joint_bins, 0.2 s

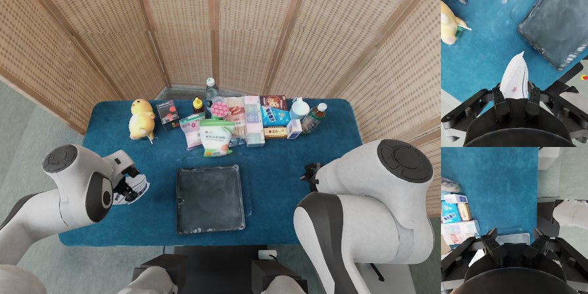R joints 1 -41 1 -153 1 112 46, 332 -237 314, 1 0 -100, -100 -1 -1, 85. L joints 20 -25 -4 -161 -3 136 15, 337 348 184, -1 -1 -100, -66 -75 1, 53. Camera 227 12 890, 39 2 -92, 6 -100 1

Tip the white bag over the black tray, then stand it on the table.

128 128 128 128 128 128 128 255 131 139 131 127 130 139 132 39
